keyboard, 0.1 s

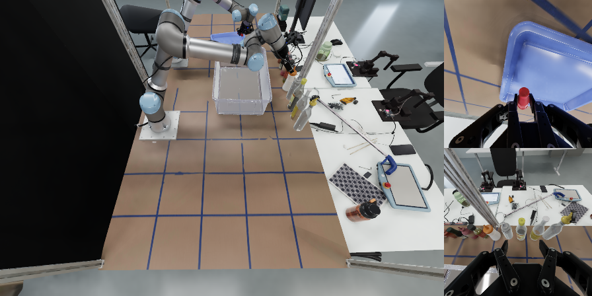R 388 663 904, 64 77 0, 1 0 -100, 75. L 166 914 1743, -21 84 49, -90 2 -43, 29. Camera 995, -1 87 49, 100 1 0

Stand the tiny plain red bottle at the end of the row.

L> d26 r2 s13 k4 q1 l4 x29
